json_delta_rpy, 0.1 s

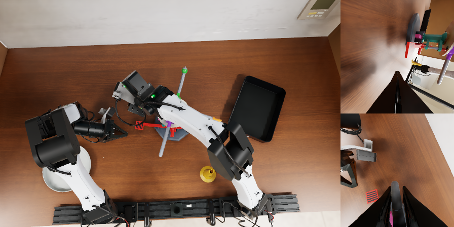R 393 147 129, 40 38 -83, 88 -41 24, 23. L 290 204 36, -5 -87 -49, 2 -50 87, 0. Camera 30 31 903, 37 -2 -93, -5 -100 0

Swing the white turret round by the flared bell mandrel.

{"right": {"position": {"x": -2.5, "y": 1.1, "z": 0.0}, "rotation": {"roll": 0.1, "pitch": -0.2, "yaw": 0.9}}, "left": {"position": {"x": -0.4, "y": -0.1, "z": -0.2}, "rotation": {"roll": -0.1, "pitch": -0.2, "yaw": 0.0}}}
